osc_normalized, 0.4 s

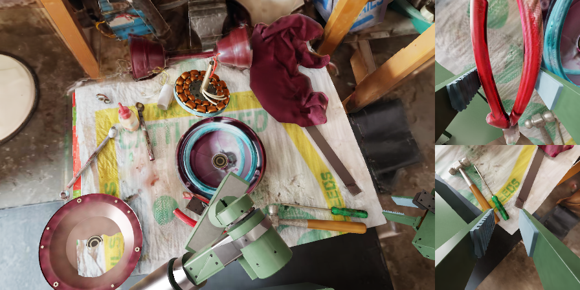R 337 -323 129, 30 31 -90, 71 -70 0, 33. L 364 57 59, 9 11 -99, 80 -60 1, 65. Camera 287 72 743, 34 -7 -94, -11 -99 4

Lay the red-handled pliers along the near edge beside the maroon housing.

[0.000, 0.000, 0.000, 0.000, 0.000, 0.000, 0.22, -0.079, -0.118, -0.020, 0.000, -0.001, 0.134, 0.44]
